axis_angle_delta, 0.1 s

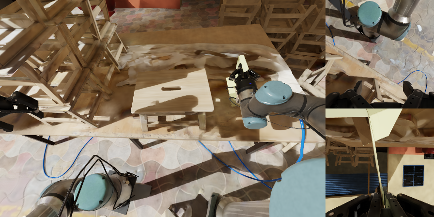R 651 -219 279, 100 8 2, -8 100 -2, 6. L 149 504 419, 3 3 -100, -64 77 0, 88. Camera 71 4 750, 50 20 -84, 22 -97 -10

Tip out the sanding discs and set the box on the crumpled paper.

right position: 4.4 0.3 5.1; rotation: -0.69 -0.09 -0.72 1.6; gripper: 0.7
left position: 0.0 0.0 0.0
